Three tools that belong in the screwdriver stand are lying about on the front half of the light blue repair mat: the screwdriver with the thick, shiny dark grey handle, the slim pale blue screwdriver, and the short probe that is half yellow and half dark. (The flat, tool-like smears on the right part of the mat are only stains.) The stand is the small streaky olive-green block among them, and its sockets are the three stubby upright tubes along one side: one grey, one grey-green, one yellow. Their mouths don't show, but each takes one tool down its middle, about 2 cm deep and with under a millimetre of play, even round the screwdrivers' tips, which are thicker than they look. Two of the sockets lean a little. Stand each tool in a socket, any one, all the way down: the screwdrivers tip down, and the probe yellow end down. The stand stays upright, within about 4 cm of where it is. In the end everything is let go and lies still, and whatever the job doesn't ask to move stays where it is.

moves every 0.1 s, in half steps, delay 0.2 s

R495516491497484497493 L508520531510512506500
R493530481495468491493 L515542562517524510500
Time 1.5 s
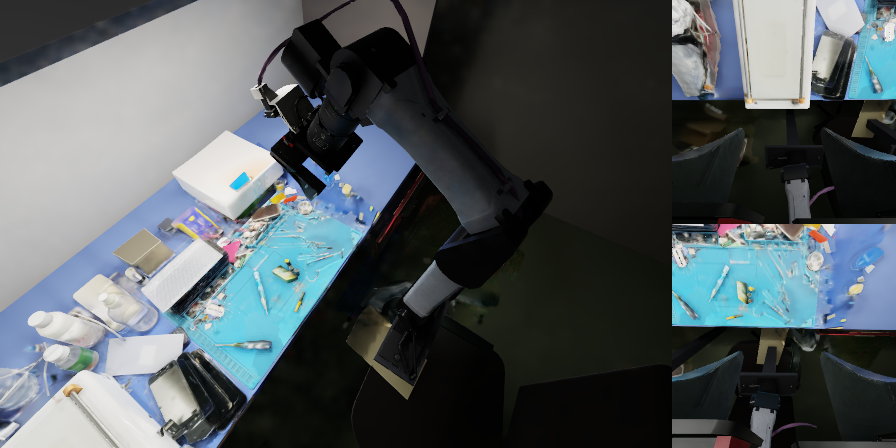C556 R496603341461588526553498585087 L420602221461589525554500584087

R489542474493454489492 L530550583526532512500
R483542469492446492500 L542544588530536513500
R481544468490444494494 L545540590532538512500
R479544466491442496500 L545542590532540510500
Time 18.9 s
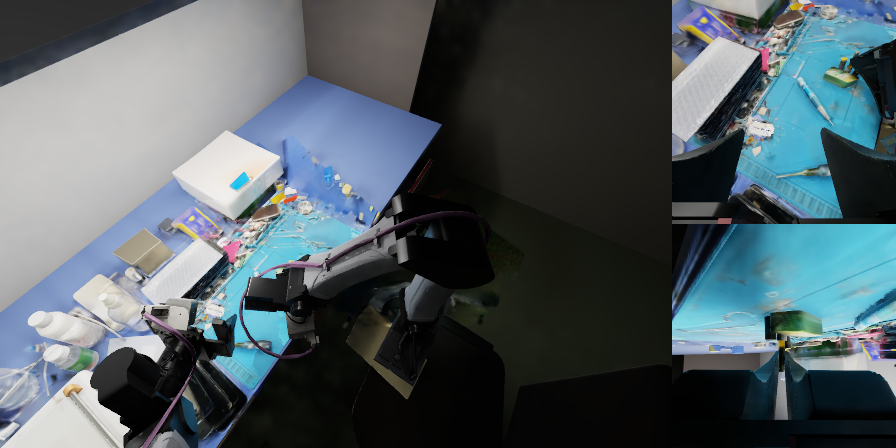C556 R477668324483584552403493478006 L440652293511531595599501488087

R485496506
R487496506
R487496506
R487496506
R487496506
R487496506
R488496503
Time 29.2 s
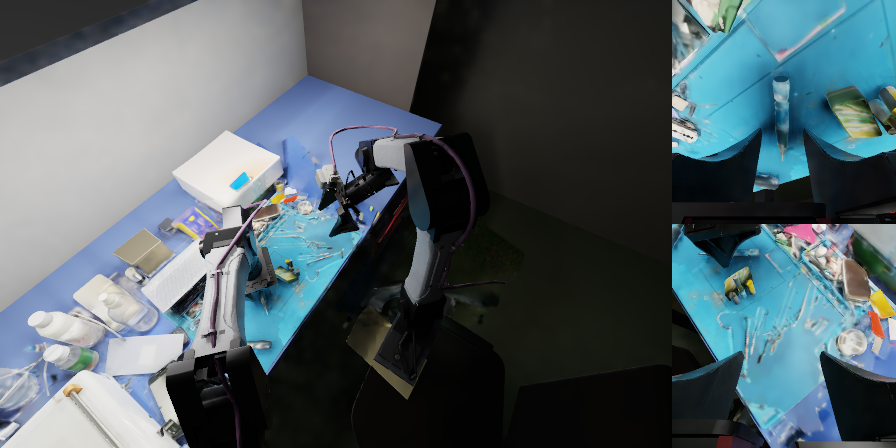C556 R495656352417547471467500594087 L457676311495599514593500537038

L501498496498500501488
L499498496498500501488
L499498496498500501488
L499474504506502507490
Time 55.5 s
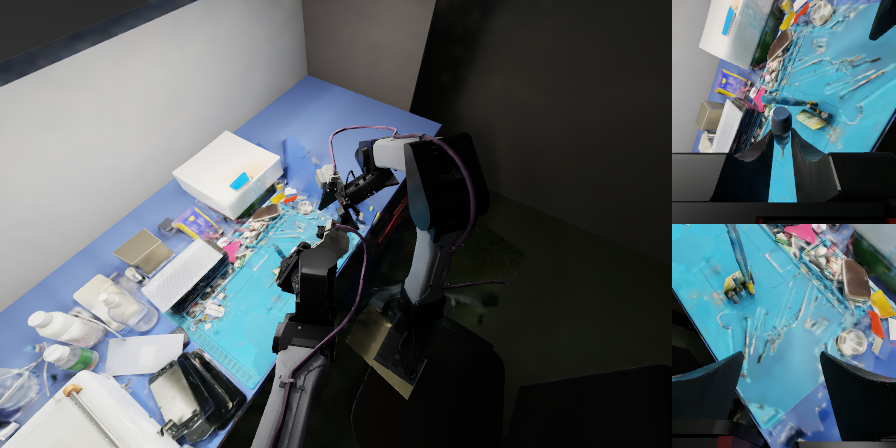C556 R495656352417547471467500594087 L478642319470541587580561499018

L511514524534484464490
L510524522532486465490
L506522513520488474490
L502526508511490478490
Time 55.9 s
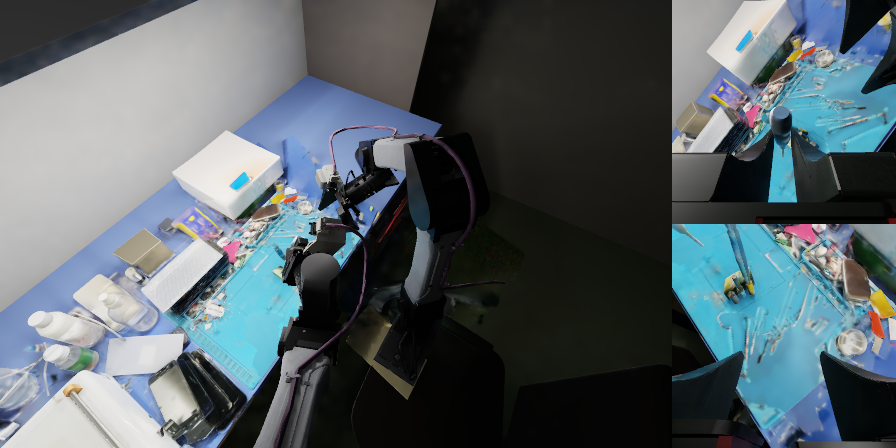C556 R495656352417547471467500594087 L481639325470522593589542519018

L500522506512492482490
L500522508512494484490
L500528506509494487490
L497528505507494488490
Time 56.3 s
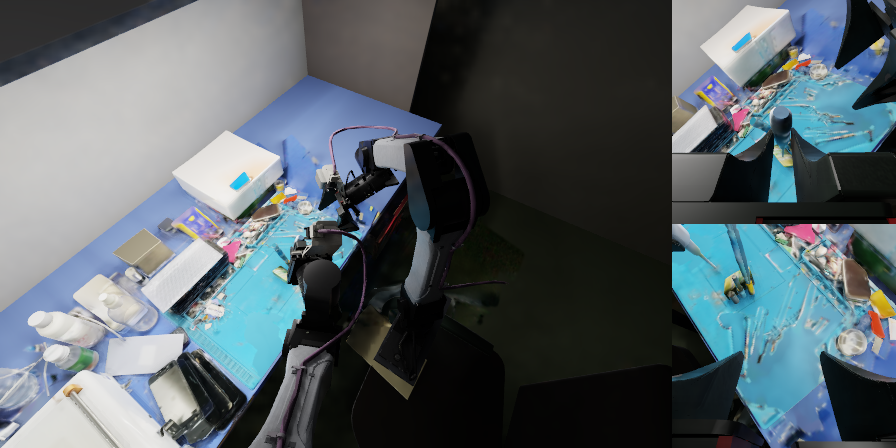C556 R495656352417547471467500594087 L482641326470518594592533524018

L497526505507494488490
L497520505506494490490
L497516503504496493490
L496510501503496495490
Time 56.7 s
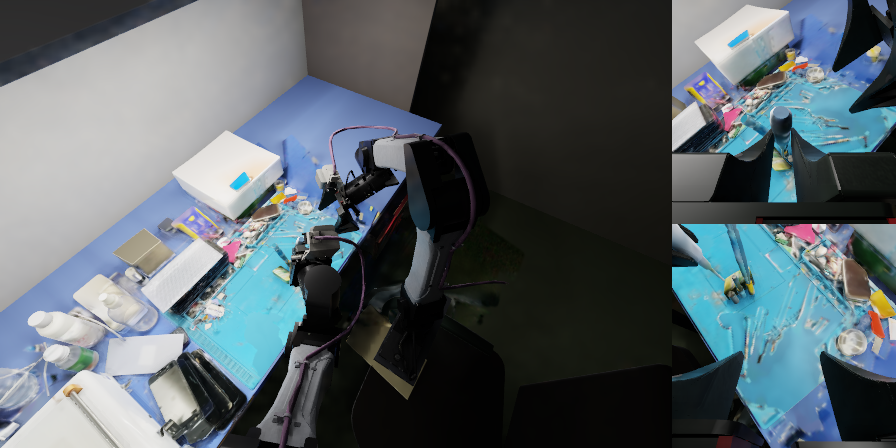C556 R495656352417547471467500594087 L482644327469514594593526526018

L496508499
L496508499
L496508499
L496506499
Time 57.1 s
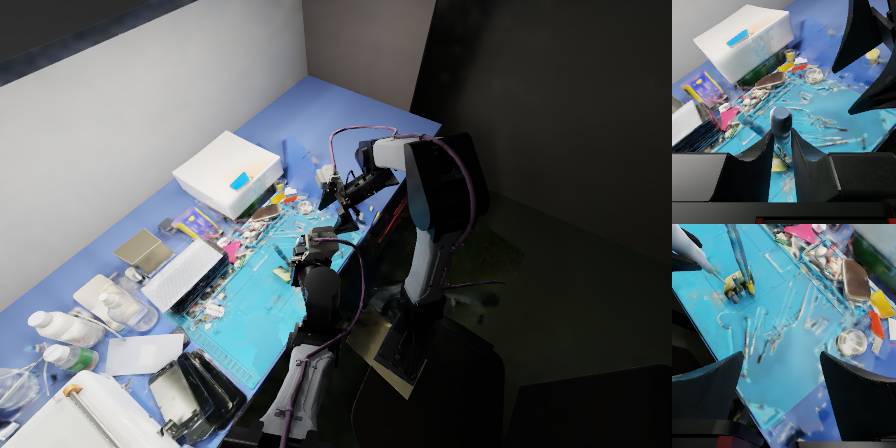C556 R495656352417547471467500594087 L482645327469514594593525527018

L498504499
L498500501
hold
hold
